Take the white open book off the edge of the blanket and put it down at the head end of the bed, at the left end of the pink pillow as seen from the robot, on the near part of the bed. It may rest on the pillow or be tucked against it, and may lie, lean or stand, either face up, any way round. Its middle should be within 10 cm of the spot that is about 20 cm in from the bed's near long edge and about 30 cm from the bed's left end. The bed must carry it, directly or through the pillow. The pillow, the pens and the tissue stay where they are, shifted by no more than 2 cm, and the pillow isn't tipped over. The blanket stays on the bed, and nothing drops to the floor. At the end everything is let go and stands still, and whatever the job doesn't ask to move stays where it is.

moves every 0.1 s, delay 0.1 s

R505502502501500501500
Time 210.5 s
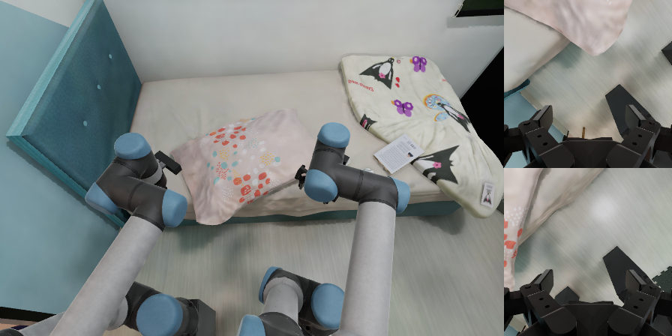C557 R547701353499600496579498438085 L423700348499600499579500439085

R510503504502500501500
R523508510506501503500
R531512514508501504500
R546518520512502506500
R553520523513502507500
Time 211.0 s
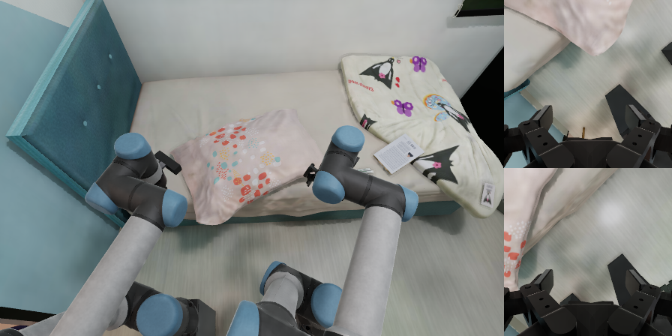C557 R556703357495600504578506438085 L423700348499600499579500439085

R562523526515503508500
R563524527515503509500
R564525528515503509500
R563525528515502509500
R563525528515502509500
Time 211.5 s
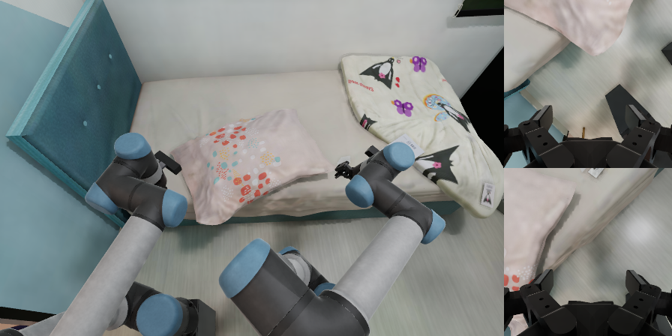C557 R584712370484595528573531439085 L423700348499600499579500439085

R564525527516502509500
R563524527516503509500
R564523528516503509500
R564523528515503509500
R565523528515502509500
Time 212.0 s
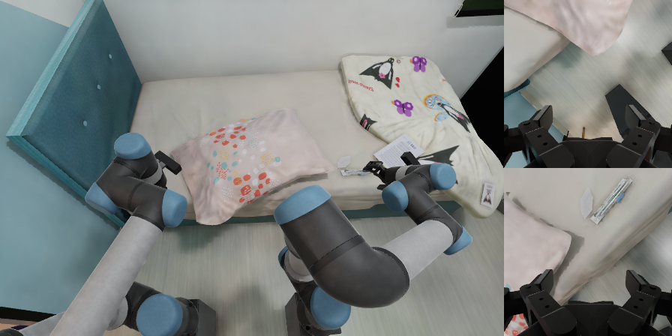C557 R613722383473582551565554447085 L423700348499600499579500439085

R564524528515502508500
R563524528516502508500
R560526527515502508500
R559528525514502508500
R556531524513502507500
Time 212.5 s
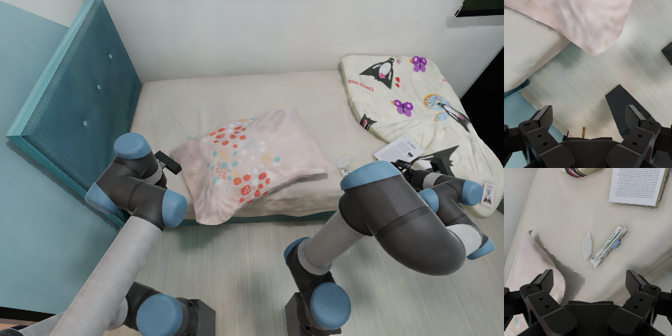C557 R641732396466563569555573460085 L423700348499600499579500439085

R554533523512502507500
R552534522512502507500
R552535522511502507500
R550534521511502506500
R549534521511502506500
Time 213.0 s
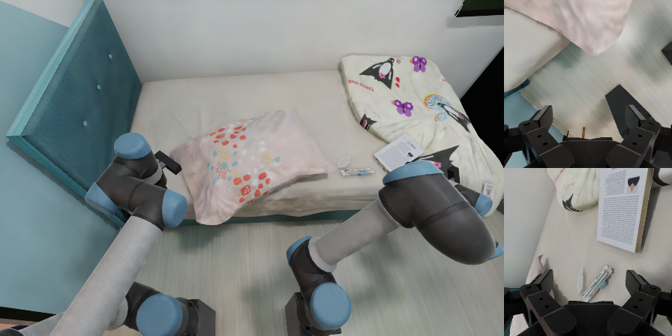C557 R665746407462545581546585474085 L423700348499600499579500439085

R542529518510502506500
R535526515508502505500
R523518509505501504500
R516514506503500503500
R506507502
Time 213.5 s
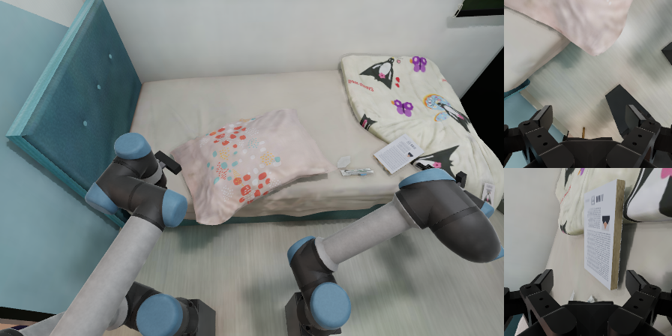C557 R682756415462532587540590484085 L423700348499600499579500439085

R502505500
R499503499
R499503499
R499502500
R499503499
R499502500
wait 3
R500503504
R501505509
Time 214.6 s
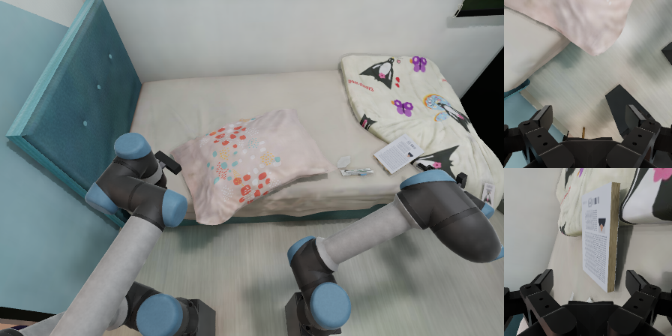C557 R683758415461531587539591485085 L423700348499600499579500439085

R503509520501500500500
R505512528
R506515535502500500500
R506515536
R503512534
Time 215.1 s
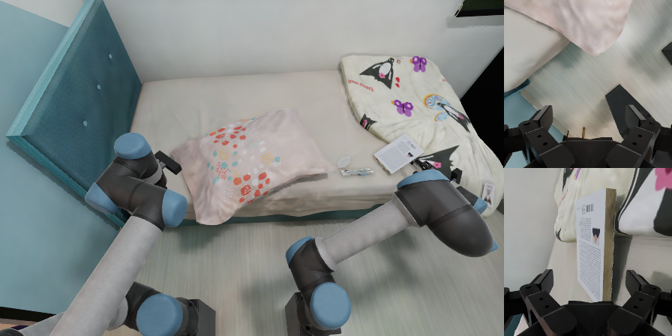C557 R685763425461529587538591486085 L423700348499600499579500439085

R500509531
R495504526
R492501523
R491498520
R491499519
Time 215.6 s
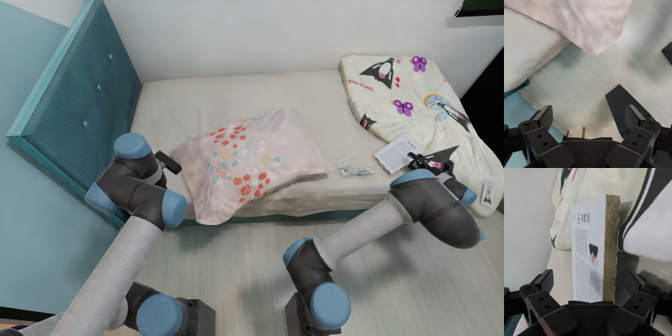C557 R683766437461529587538591487085 L423700348499600499579500439085

R493499514
R494499510
R497499505
R499499503
hold
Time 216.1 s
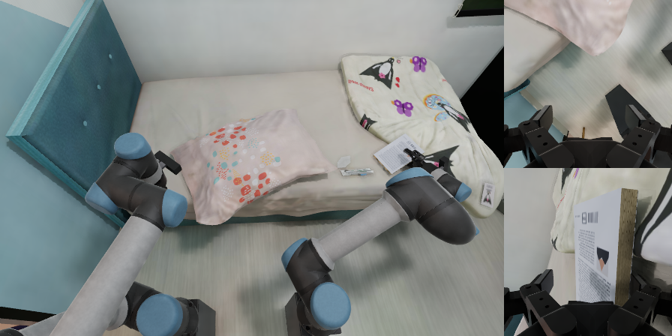C557 R681766442461529587538592487085 L423700348499600499579500439085

hold
R500498501501500500460
R500497501501500500460
R500496500501500500460
R499495499500500500460
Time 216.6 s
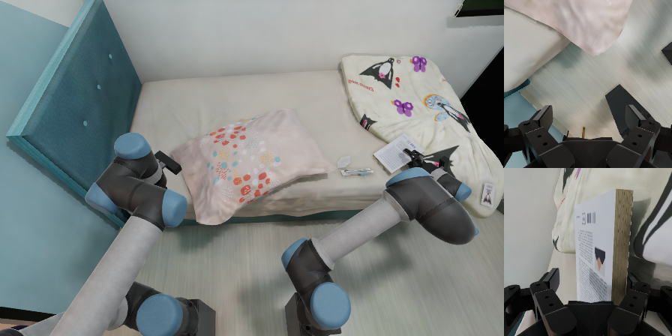C557 R681765442461528588538592488064 L423700348499600499579500439085

R499493499500500500460
R499490499500500499460
R499489499500500499467
R499489498500500499481
R499489498500500500482
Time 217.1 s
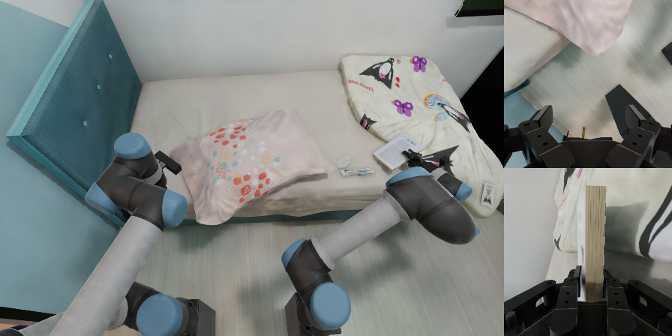C557 R680764442461528588538592487018 L423700348499600499579500439085

R499488498500500500482
R500485498500501500482
R501483499
R497473499
R494463499
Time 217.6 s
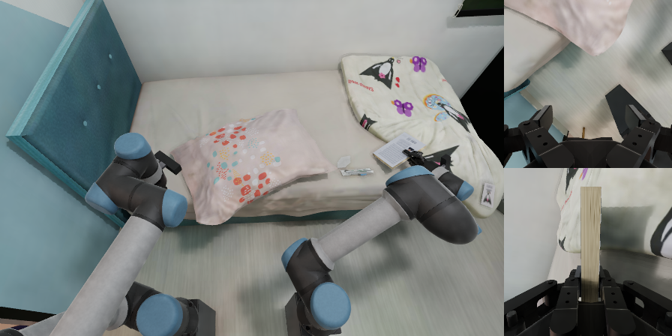C557 R679760441461528588537592487016 L423700348499600499579500439085

R485455499
R479455500
R478464500
R484472500
R492484500
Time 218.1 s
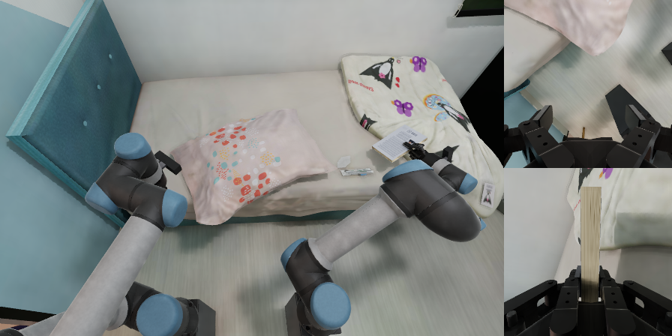C557 R672745441462529588537592486016 L423700348499600499579500439085

R497490500
R500494500
R500494500
R500494500
R500494500
R500496500
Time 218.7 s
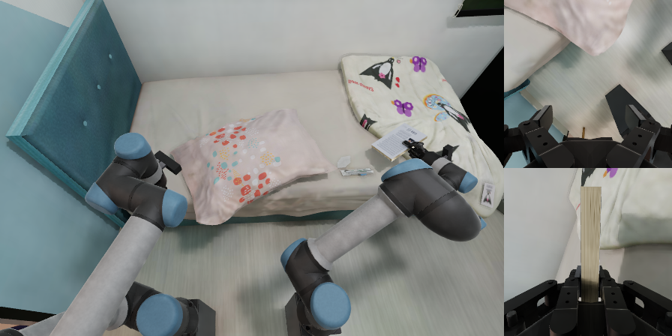C557 R671743441462529588538592487016 L423700348499600499579500439085

R500498500
hold
hold
R494496501
R489493501500499499490
R475485502499499498490
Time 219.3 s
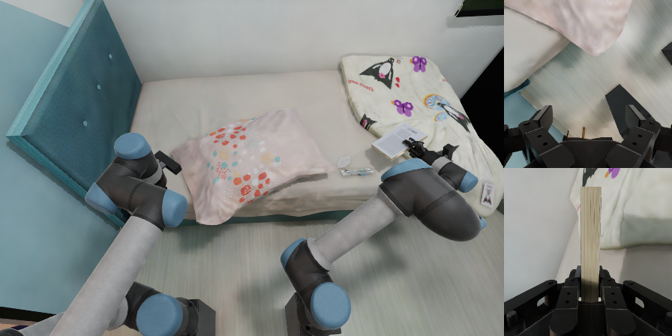C557 R670741441462529588538592487016 L423700348499600499579500439085

R466479502498499497490
R449469503496500497490
R441464503495500497490
R432459504495499496490
R431458504495499496490
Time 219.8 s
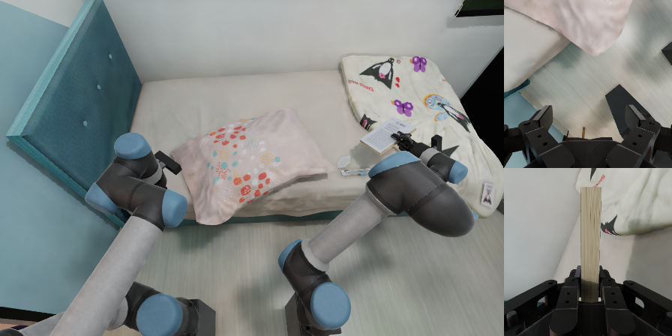C557 R650730442462534586542589483016 L423700348499600499579500439085

R429459504495499496490
R429460504495499496490
R428465504495499495490
R426469504495499495490
R423476504495499496490
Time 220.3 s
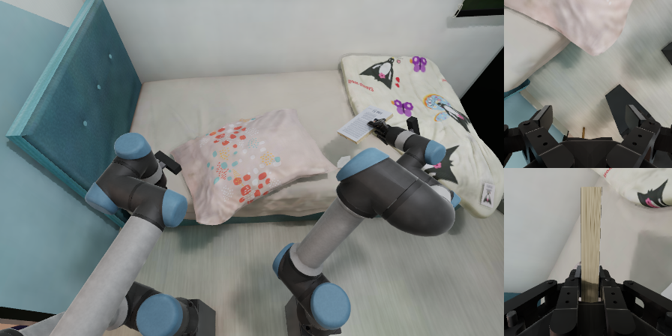C557 R618712443464544582549584477016 L423700348499600499579500439085

R422481505495499496490
R419485505494499495490
R419487505494499495490
R418489504494499495490
R419490503495499496490
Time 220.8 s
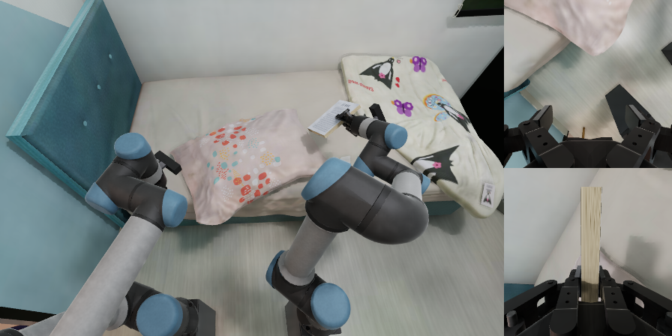C557 R583704445466553578555578471016 L423700348499600499579500439085

R419493502495500496490
R419495502496499496490
R418498501496499496490
R418499500496499497490
R418500499496500497490
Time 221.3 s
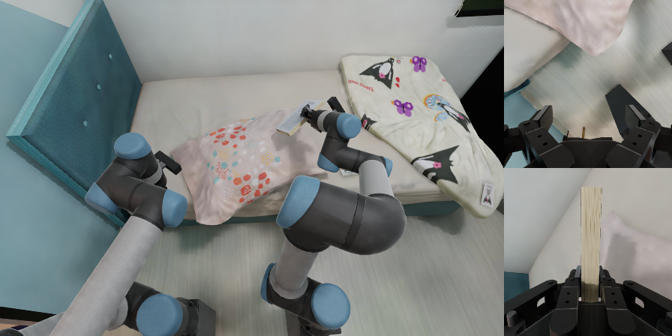C557 R546701445469561573561572466016 L423700348499600499579500439085

R418500500496500497490
R418499500496499496490
R418500501496499497490
R418502501496499497490
R418503501496500497490
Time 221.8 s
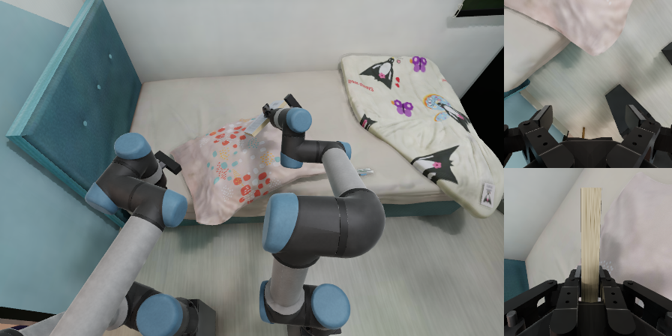C557 R508700444471567569565566463016 L423700348499600499579500439085

R418506500496500497490
R418508499496500497490
R419513498497499498490
R419516497497499498490
R420521495497500498490
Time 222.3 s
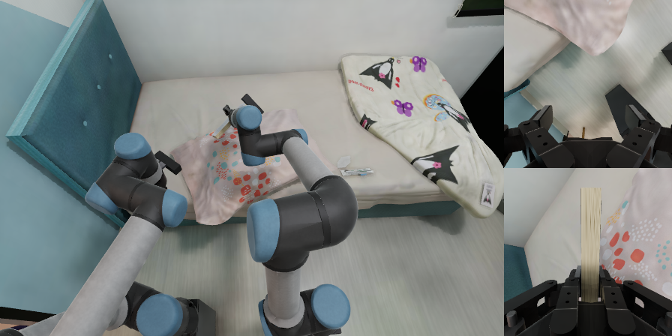C557 R472702443474571565568562460016 L423700348499600499579500439085

R420523494497500498490
R424528492498500498490
R426531491
R432535489498500499490
R434537488
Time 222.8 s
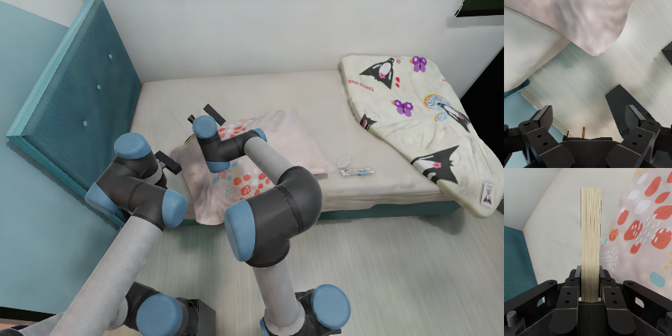C557 R437712439475573563570559459016 L423700348499600499579500439085

R440541486
R444544485
R453544486
R458544487
R468542490
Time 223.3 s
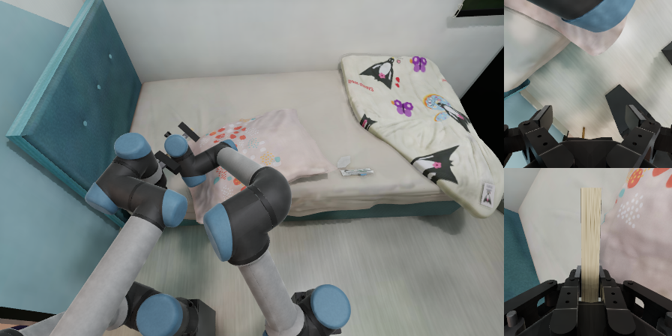C557 R412729432475574562570558459016 L423700348499600499579500439085

R473541491
R483535494
R487530496
R493521498
R495516499
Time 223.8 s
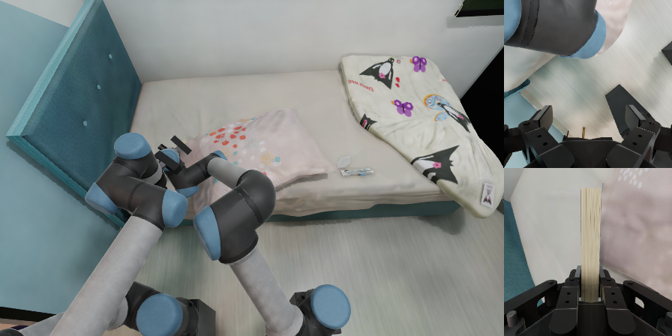C557 R403743429475574562570558459016 L423700348499600499579500439085

R498509500
R499507500
R499505501
R499505501
R499505501
R500505500
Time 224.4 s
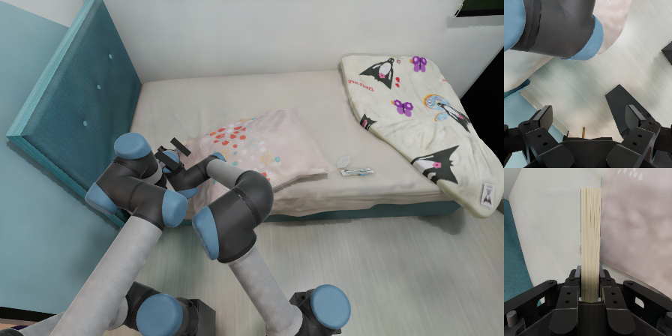C557 R402745428475574562570558459016 L423700348499600499579500439085

R500503500
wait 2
R500502500
R500503500
R500503500
R500503500
